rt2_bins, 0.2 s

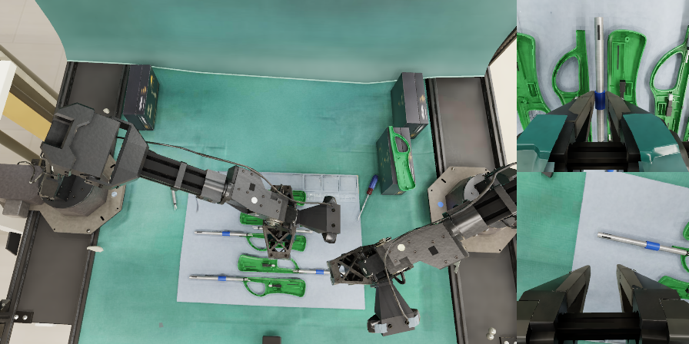R -155 -173 83, 0 1 -100, -23 97 1, 24. L -71 -16 43, 2 -12 -99, -100 1 -2, 9. Camera -236 27 890, 33 2 -94, 5 -100 0

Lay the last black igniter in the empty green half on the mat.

0 115 112 129 128 127 180 159 128 125 125 128 128 127 255
